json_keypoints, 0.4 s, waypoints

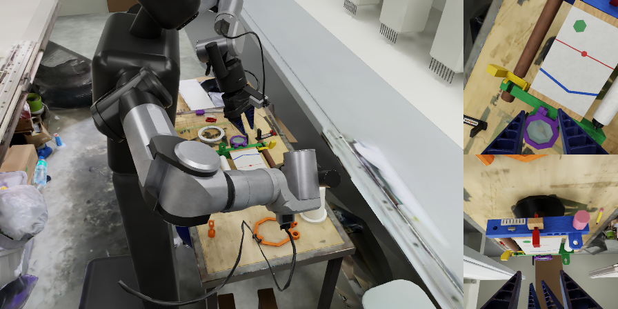R 299 -185 179, -7 71 -70, -99 -10 0, 39. L 287 56 184, 31 -15 -94, -76 -63 -15, 34. Camera 113 -981 905, 9 78 -62, 99 -12 0
{"right": {"points": [307.4, -269.8, 262.9, 328.4, -181.8, 178.7, 269.4, -187.9, 178.5]}, "left": {"points": [249.7, 73.7, 296.4, 266.2, 38.6, 179.7, 307.6, 73.0, 187.8]}}

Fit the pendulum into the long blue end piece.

{"right": {"points": [298.7, -320.0, 326.8, 324.2, -233.8, 241.8, 264.1, -237.4, 241.5]}, "left": {"points": [247.4, -13.5, 294.4, 240.5, -64.4, 182.6, 292.4, -48.9, 185.5]}}
